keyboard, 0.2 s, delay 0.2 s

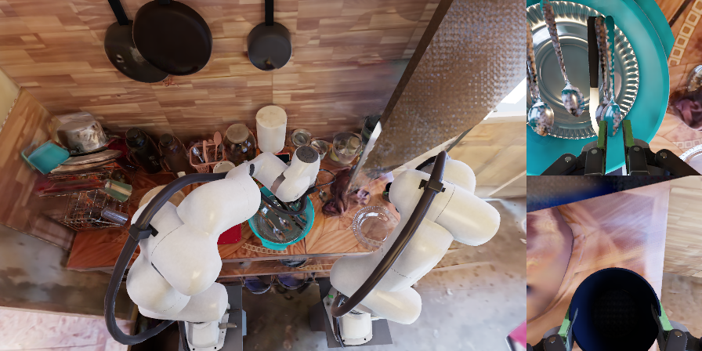R 572 1156 561, -17 77 62, 96 0 26, 73. L 116 1017 454, 0 100 0, 78 0 62, 20. Camera 1210, -2 87 49, 100 2 0

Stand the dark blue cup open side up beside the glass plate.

R> a1 r3 s2 z17 L> a2 f22 w2
